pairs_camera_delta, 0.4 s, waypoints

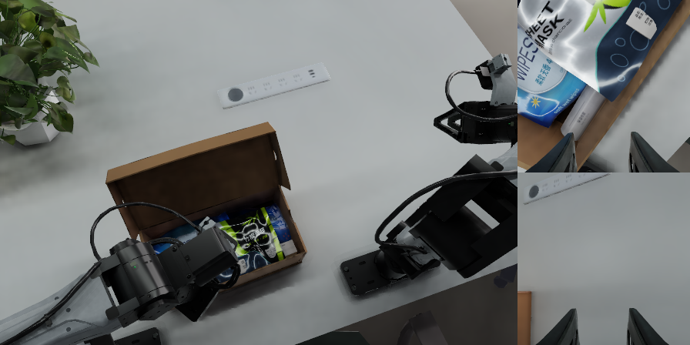R 339 -91 698, -45 -14 88, 89 -6 45, 33. L -108 190 672, 10 25 96, 80 55 -23, 37. Camera 827, 0 -42 -91

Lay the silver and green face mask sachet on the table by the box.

R: position x=+48 y=-13 z=-2 rotation rx=+1.5 ry=+0.0 rz=+6.9 grip=+7 | L: position x=+0 y=-5 z=-1 rotation rx=-2.0 ry=+4.0 rz=-11.7 grip=+1
